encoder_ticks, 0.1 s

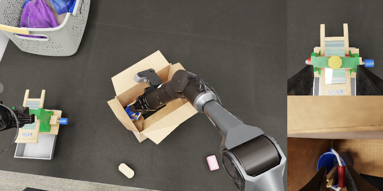R joints 33 127 -90 42 53 -30, 347 38 70, -10 58 -81, 56 -64 -53, 22. L joints 19 60 -45 -9 51 18, 249 354 209, 49 3 -87, 7 -100 1, 52. Camera 85 -12 854, 36 4 -93, 12 -99 0
2419,3492,1018,2526,2649,1709,22,2265,2735,1538,1941,2630,2250,52

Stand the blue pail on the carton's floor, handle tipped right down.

2404,3496,1016,2528,2650,1698,22,2265,2735,1538,1941,2630,2250,52
